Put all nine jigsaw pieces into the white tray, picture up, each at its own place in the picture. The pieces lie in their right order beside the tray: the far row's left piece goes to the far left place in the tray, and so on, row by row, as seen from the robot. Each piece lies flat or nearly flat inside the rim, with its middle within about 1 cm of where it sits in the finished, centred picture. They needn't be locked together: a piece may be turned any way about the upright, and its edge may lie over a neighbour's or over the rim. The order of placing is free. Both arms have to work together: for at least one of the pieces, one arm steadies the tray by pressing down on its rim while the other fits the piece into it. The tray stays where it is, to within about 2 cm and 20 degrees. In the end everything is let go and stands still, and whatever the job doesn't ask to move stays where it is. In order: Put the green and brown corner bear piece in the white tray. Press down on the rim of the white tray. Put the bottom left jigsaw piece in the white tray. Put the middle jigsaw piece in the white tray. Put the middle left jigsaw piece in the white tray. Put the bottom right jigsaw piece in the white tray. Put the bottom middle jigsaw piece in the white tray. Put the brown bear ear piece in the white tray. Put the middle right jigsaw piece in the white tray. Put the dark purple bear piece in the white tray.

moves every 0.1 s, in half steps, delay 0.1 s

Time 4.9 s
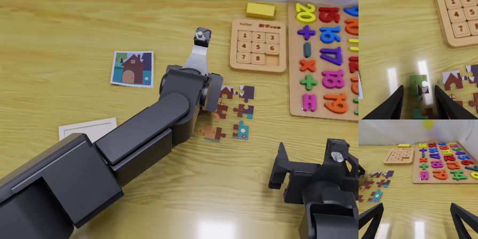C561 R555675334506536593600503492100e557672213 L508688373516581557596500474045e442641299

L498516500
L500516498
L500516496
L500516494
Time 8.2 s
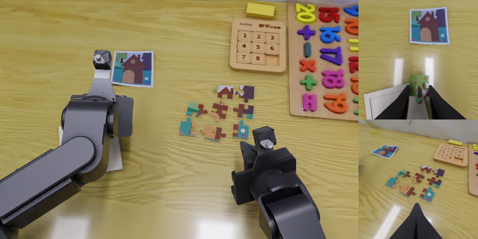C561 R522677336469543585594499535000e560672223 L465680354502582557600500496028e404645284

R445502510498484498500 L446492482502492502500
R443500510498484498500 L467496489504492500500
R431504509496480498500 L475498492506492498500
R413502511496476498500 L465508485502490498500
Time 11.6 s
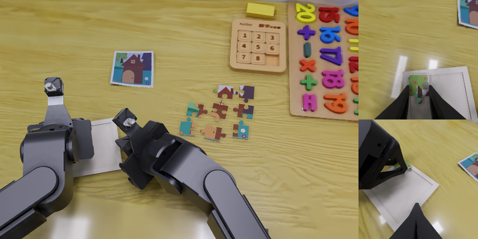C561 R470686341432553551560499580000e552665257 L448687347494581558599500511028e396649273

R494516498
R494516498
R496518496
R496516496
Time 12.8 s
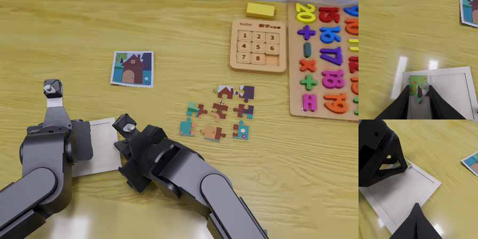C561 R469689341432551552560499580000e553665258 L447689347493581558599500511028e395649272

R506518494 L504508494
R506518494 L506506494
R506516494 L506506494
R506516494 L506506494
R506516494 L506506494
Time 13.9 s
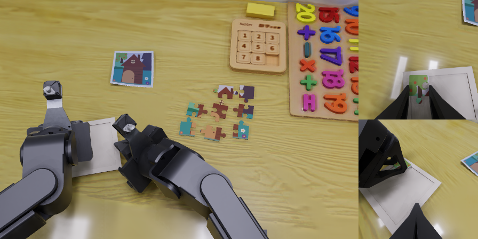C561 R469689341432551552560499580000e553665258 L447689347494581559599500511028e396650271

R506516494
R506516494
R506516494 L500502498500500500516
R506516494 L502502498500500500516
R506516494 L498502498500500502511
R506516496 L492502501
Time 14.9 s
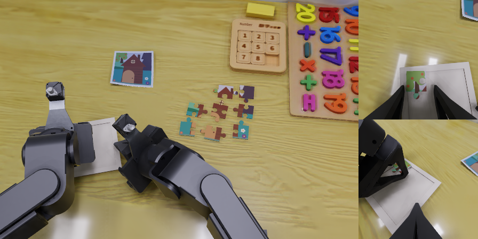C561 R469689341432551552560499580000e553665258 L448689345494583555599500511043e396649272

R492464505 L518458519508506501500
R498444498e508496505 L538454523510510501500
R527442492507510508500e522506476 L562450527510512499500
R551444488513518507500 L576452526510512497500
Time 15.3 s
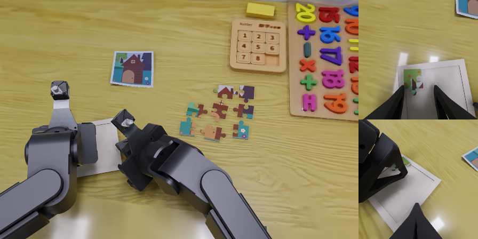C561 R472686341435556551562500578000e555665256 L453687344495584554600501507043e398648275

R559456481511522509500 L576454524510512497500
R559458483511522511500 L568462523508510499500
R565450489513524509500 L568468525508508501500
R565448491515524509500 L568472527510508501500
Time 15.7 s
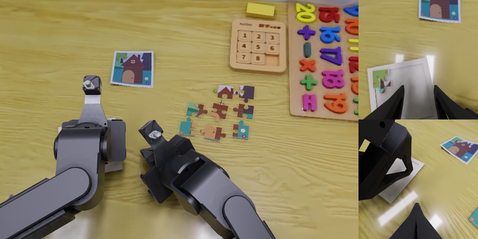C561 R485686336443554562574500567000e561668246 L467684345500584555600500500043e406649280

R563450487515524509500 L570476525508508499500
R567454487513526509500 L566476523508508499500
R565452489513524509500 L564474525508508501500
R567452489513524507500 L566472525508508501500
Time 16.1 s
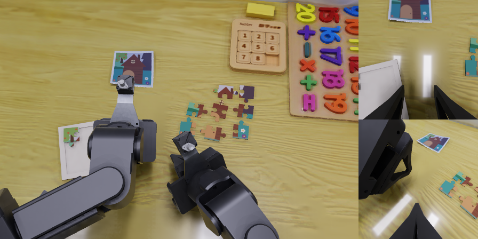C561 R498684332453551572584499555000e565669234 L480685345504584555600499494043e416650285

R571452488513526507500 L566474527508510501500
R569452487513524509500 L566474525508510499500
R569454487513524507540 L556480524508508499500
R573454488513526507540 L548486522508508499500
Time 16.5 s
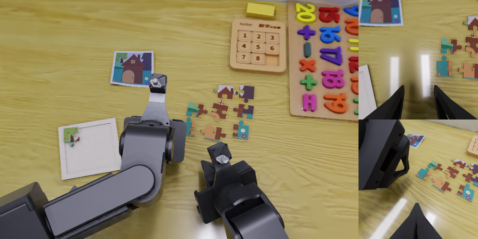C561 R512682329465548580592499540009e567670223 L492685346507583555599499488043e424650287

R569454489515526507540 L542490523508508501500
R571458486512526505540 L534492521506508500500
R575458484512526505540 L530492520504508500500
R575456486514526505540 L522490520506506500500
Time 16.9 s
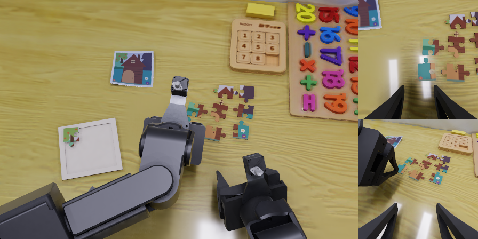C561 R526680325478545587597500524074e568669214 L499687346510583555598500482043e429651288

R575456486512526505526 L518490521506504500500
R573458484512526505512 L515490517
R569456487512524505500 L511490517
R545462490510516503500 L509488515
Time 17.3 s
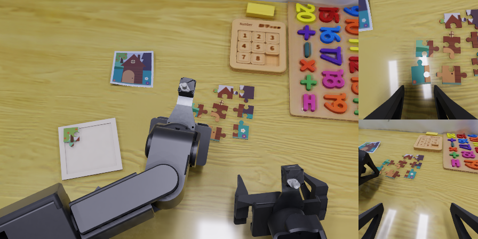C561 R539679322492542590600501508099e569668207 L501689347511583555598500481043e431651288

R538462495510512501500 L505486516
R538462495510512503500 L505484516
R542464495510514503500 L505484516
R534466495510512503500e484502481 L505484516
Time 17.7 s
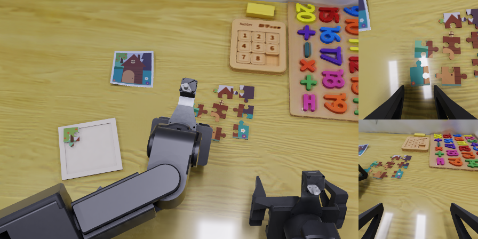C561 R546678320499541591600501501099e569668203 L501689347510583555598500481043e431651288

R526466496510510503500 L505484516
R524466496510510503500 L505482516
R516466497510508503500 L505482516
R516466499508510505500 L505482516
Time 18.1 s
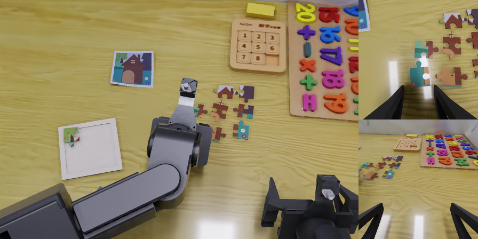C561 R550677319502540592600500497099e569667201 L501689347510583555598500481043e431651288

R516466499508510505500 L505482514
R514466499510508505500 L503488510
R508468497510506503500 L501490510
R504470500508504503500 L501490508
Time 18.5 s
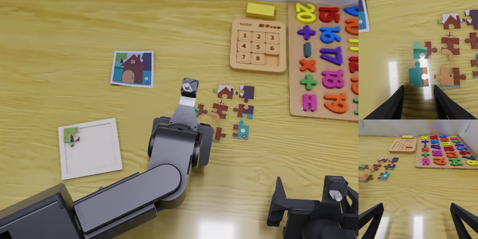C561 R553677319505539592600501494099e568667200 L502689347511582556598500480043e431651288

R500468502508504503500 L500492506
R502466502508504503500 L500494504
R500466502508504505500
R500468504510504503500
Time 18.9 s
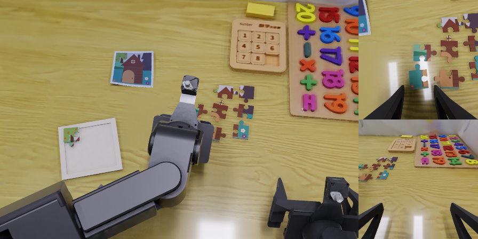C561 R553675319505539592600501494099e568667200 L502688348511582556598500480043e432651288

R500478502506502504500
R500490500
R502492500
R500496500
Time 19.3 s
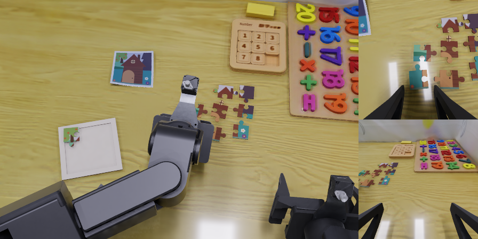C561 R553673319506536593600502493099e567667200 L502688348511582557598500480043e432651288

hold
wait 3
L498502506
L499504510
L499510508
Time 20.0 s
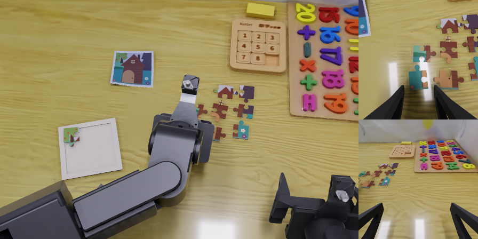C561 R553673319506536593600503492099e567667200 L502688349512581557598500479043e432651288

L496514504
L496518500
L496520498
L494524494
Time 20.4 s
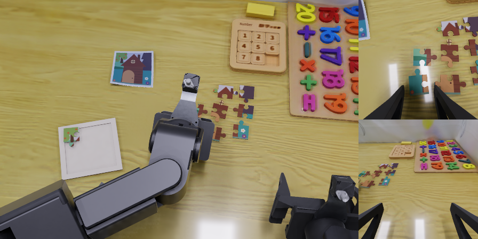C561 R553673319506536593600503492099e567667200 L502689350511581558598501480043e432651288

L491524491
L489528487
L487534483
L487532483494498500480
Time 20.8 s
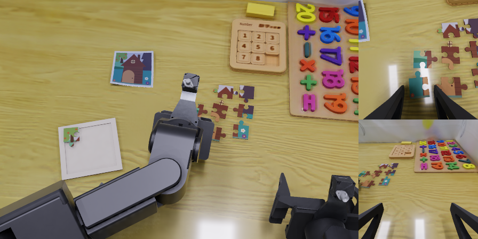C561 R553673319506536593600503492099e567667200 L502690350512580559598500479043e432651288

L487526487494498500480
L487524489494498500490
L487522489494498502495
L487524489496498502495
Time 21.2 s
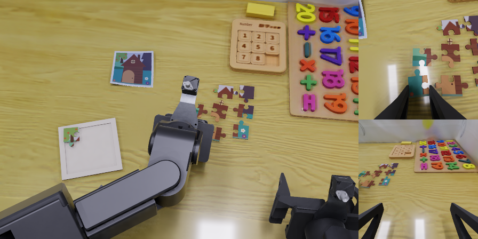C561 R553673319506536593600503492099e567667200 L502690350513580559598500479029e432651288

L487524489496498502495
L494496504494498502505
L504466522
L485444515500494502500
L466432505506490500500
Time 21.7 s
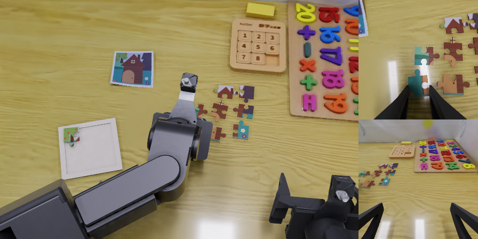C561 R553673319506536593600503492099e567667200 L500688351509584554599500483029e430650289

L451442486508494499500
L440460479506494500500
L444470478506496500500
L448480474504496500500
